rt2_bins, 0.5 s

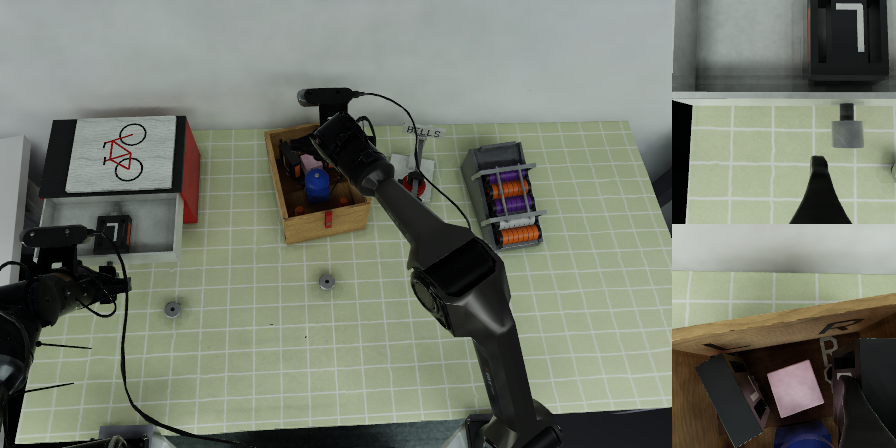R 519 -54 119, 51 0 -86, 2 -100 1, 18. L 264 322 140, 44 1 -90, 2 -100 0, 45. Camera -1 -7 909, 41 -6 -91, -5 -100 4

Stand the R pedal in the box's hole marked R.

0 129 128 124 128 128 128 244 128 128 128 128 128 128 142
